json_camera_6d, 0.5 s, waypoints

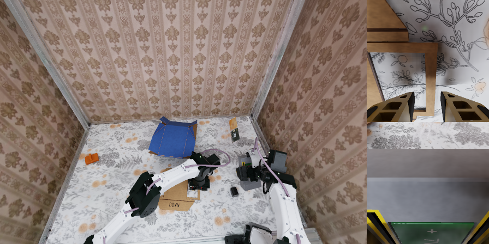R 304 216 799, -15 7 99, 97 -18 16, 82. L 75 335 871, 3 70 72, 100 3 -8, 29. Camera 896, -1 -67 -74
{"right": {"position": [0.304, 0.216, 0.799], "rotation": [-0.185, -0.982, 0.041, 0.971, -0.176, 0.159], "gripper": 0.082}, "left": {"position": [0.075, 0.335, 0.871], "rotation": [0.077, -0.717, 0.693, 0.997, 0.033, -0.076], "gripper": 0.029}}

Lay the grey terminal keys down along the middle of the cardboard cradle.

{"right": {"position": [0.304, 0.216, 0.799], "rotation": [-0.185, -0.982, 0.041, 0.971, -0.177, 0.159], "gripper": 0.041}, "left": {"position": [0.080, 0.341, 0.885], "rotation": [0.077, -0.737, 0.672, 0.996, 0.033, -0.077], "gripper": 0.029}}
